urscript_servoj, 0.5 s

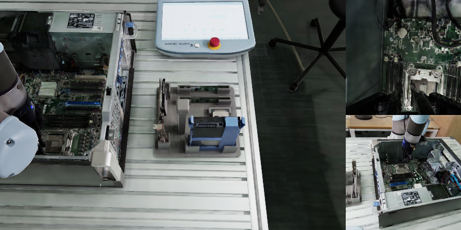R joints 63 -101 137 -117 -95 61, 307 -36 77, -19 0 -98, 98 5 -19, 13. Camera 60 -361 734, 46 2 -89, 2 -100 -1
servoj([1.0981, -1.7626, 2.3895, -2.0394, -1.6654, 1.0645])
rq_move(217)

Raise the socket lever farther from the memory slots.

servoj([1.1484, -1.7303, 2.3654, -1.9928, -1.6787, 1.1189])
rq_move(218)
